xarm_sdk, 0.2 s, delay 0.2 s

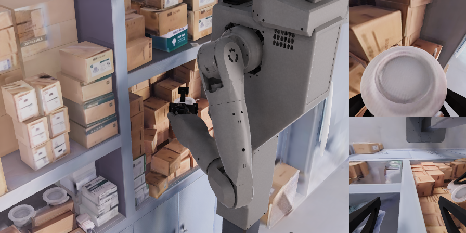R 238 -273 501, 0 4 -100, 3 100 4, 90. L 356 -37 315, 52 -78 -36, -83 -56 1, 76. Camera -806 1328 1284, 58 -65 -49, -75 -67 0
right.set_servo_cartesian([238.4, -272.8, 501.4, 177.6, 0.0, 178.4])
right.set_gripper_position(846)
left.set_servo_cartesian([355.6, -37.3, 314.6, 177.9, -68.6, -54.1])
left.set_gripper_position(715)

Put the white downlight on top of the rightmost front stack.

right.set_gripper_position(844)
left.set_servo_cartesian([369.6, -88.8, 331.0, 179.8, -69.1, -66.2])
left.set_gripper_position(333)
